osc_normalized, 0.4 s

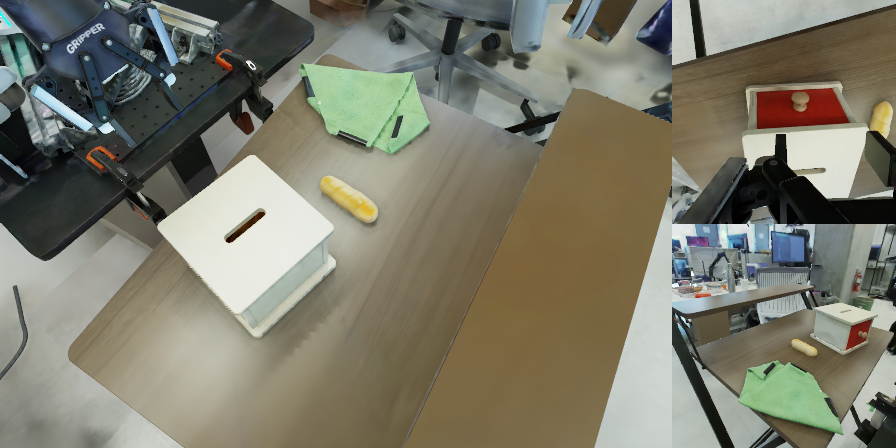R 443 -67 189, 35 6 -93, 3 100 7, 60. Camera 803 -166 558, -30 34 -89, 75 67 0

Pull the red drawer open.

[0.002, 0.001, -0.138, -0.038, -0.101, -0.028, -0.35]
